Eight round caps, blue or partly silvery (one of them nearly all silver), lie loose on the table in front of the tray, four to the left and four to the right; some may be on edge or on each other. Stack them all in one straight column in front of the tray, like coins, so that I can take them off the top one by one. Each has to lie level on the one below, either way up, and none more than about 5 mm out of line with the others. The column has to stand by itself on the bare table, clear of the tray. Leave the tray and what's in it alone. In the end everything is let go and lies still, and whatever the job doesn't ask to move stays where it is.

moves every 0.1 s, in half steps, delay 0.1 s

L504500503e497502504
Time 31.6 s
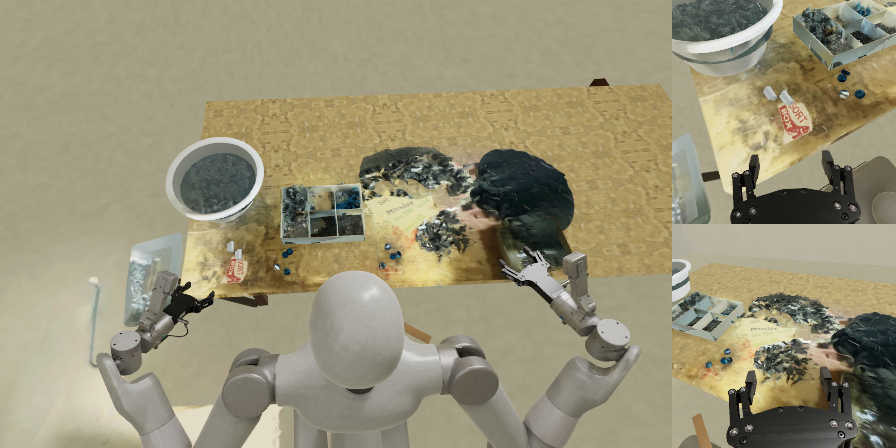C562 R609731347457530585589500545071e604762238 L403763338532559574593497463071e414755225

L513502514503506496500e493508512
L528502531506514493500e483514526
L539502546508520489500e475520540
L552500555510524489500e469522552
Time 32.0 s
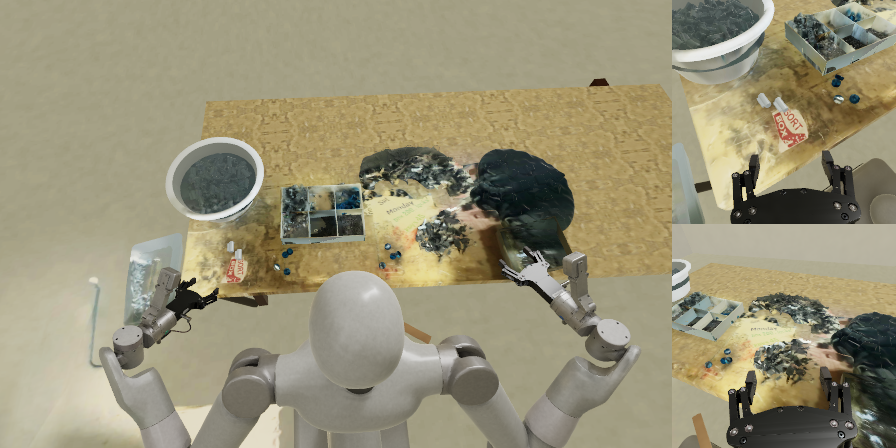C562 R609731347457530585589500545071e604762238 L406764342538556573590495457071e412757229

L562500562510530489500e464522561
L571500566511534490500e459520572
L575500566510536493500e458514579
L578500563506538495500e456506585
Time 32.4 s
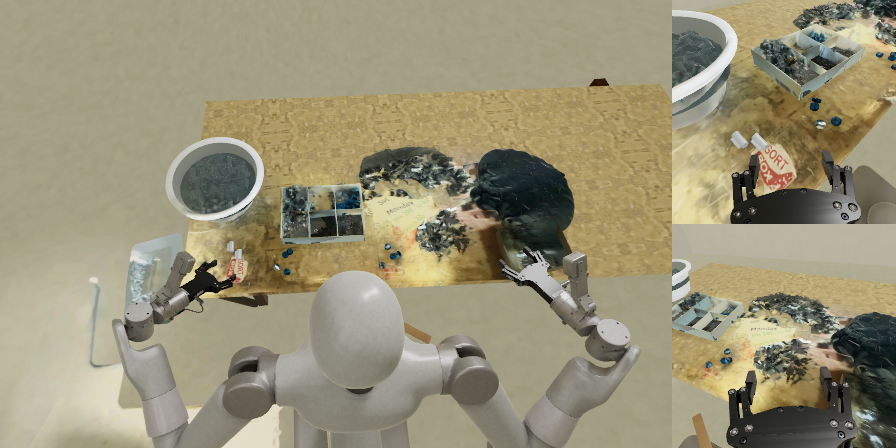C562 R609731347457530585589500545071e604762238 L422764356560547565576493435071e403760243

L575502557504538500500e455496587
L570504551504536503500e458488584
L562508544503534505500e460478580
L548512537501530511500e464470574
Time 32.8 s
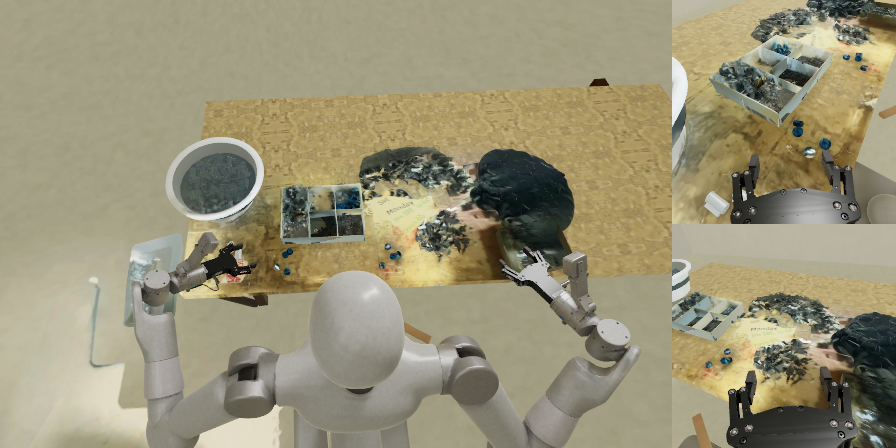C562 R609731347457530585589500545071e604762238 L436766366574546549557495418071e395758259

L533516529500526513500e467464566
L520518524498524514500e470460558
L507520519496520515500e473458550
L494518516496514515500e477458540
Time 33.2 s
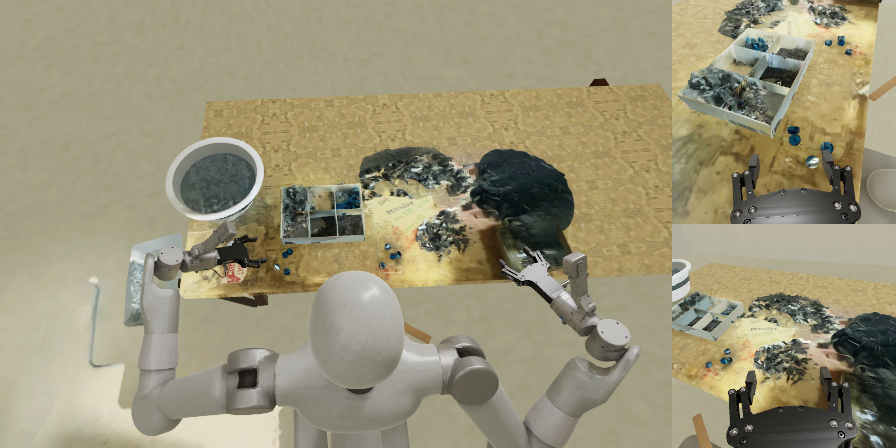C562 R609731347457530585589500545071e604762238 L441769371577553536544498410071e390753270

L488516512496510515500e482462528
L485514509497508512500e486468522
L486510507498504510500e491476513
L488506503e494486507
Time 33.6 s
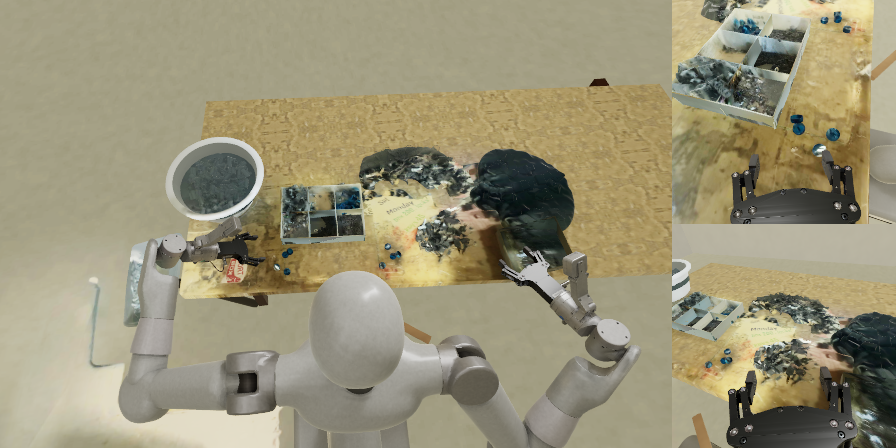C562 R609731347457530585589500545071e604762238 L439773373574561529537500407071e386746276

L495502503e497494504
hold
hold
hold
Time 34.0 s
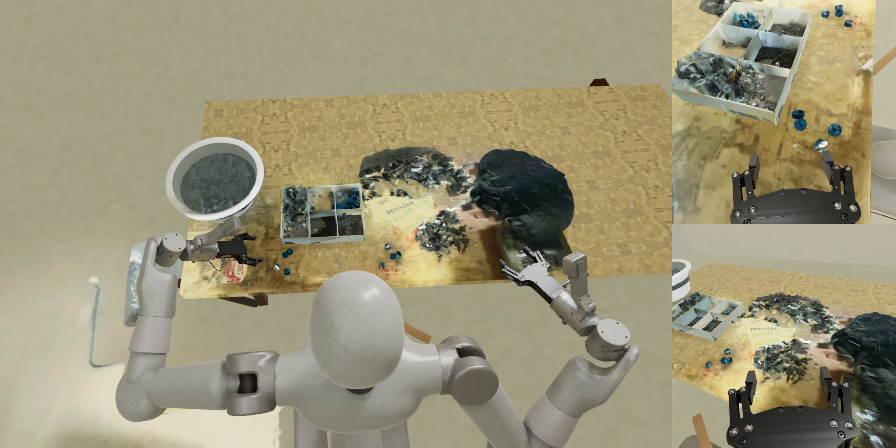C562 R609731347457530585589500545071e605762239 L438773373573562529537500407071e385744276

hold
R497502504e501502502
R492506511499496503500e504504509
R481512520499492503500e509508520
R471518531500486504500e514512531
R457522540498482505500e517516541
R447524547497480504500e521516550
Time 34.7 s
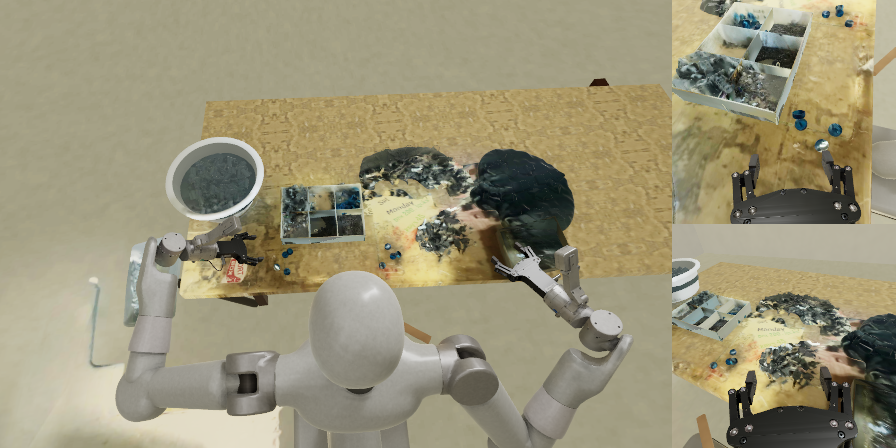C562 R603735353450530581585504552071e607764244 L438773373573562529537500407071e385744276

R438524551497476504500e523516558
R428528554496474502500e525514563
R419528553495472498500e525510568
R412530552496470495500e527504571
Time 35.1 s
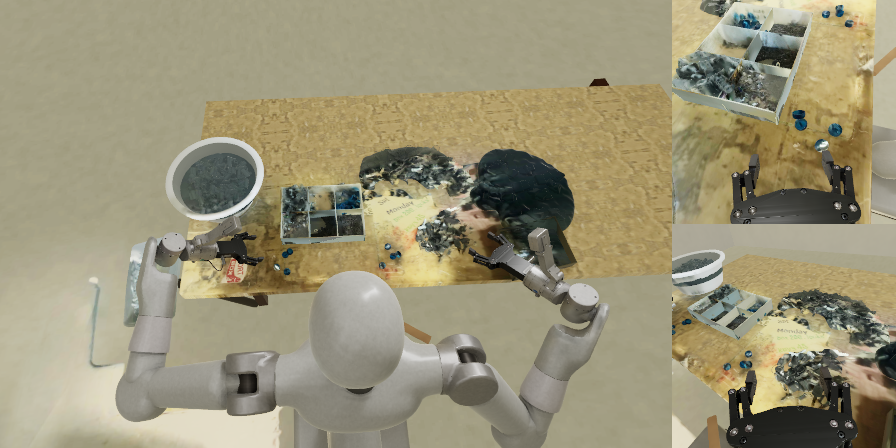C562 R589742363436533570575507566071e611767256 L438773373573562529537500407071e385744276

R409532547494468492500e526500574
R411536541492470488500e527494576
R410536535493470486500e526490574
R416540528492472482500e524484570
